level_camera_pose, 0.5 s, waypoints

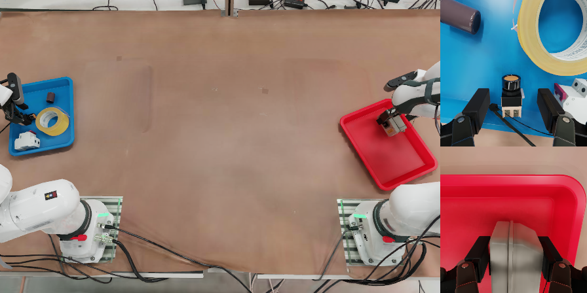R 663 989 444, 1 100 0, 92 -1 38, 55. L -826 985 468, -1 100 -2, 39 -1 -92, 63. Camera 1033, -2 95 31, 100 2 0
R666747361501600500592499538055 L293746367499600498539499408063

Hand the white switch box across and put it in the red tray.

R665751362500600500592499538015 L294752368500600501539500408063
